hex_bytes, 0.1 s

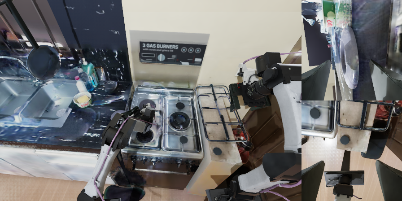R 373 515 418, -3 90 43, 100 1 6, 87. L -195 812 602, -73 21 65, 25 97 -4, 64. Camera 821, -2 74 68, 100 3 0

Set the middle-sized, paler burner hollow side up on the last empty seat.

800800800800800800000800800800800800800429
